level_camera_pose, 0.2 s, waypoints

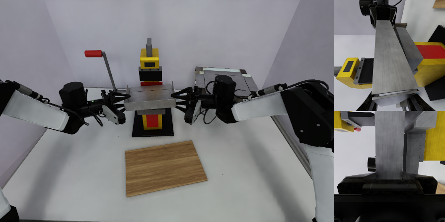R 31 391 508, -100 2 9, 2 100 0, 41. L -148 403 515, 89 8 44, -5 100 -7, 41. Camera 589, 1 66 75, 100 -1 0
R508598377400502509502600500041 L463601379589508544495600493041

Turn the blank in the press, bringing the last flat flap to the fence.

R508600377401504510504600498039 L463601379589508545495599491037
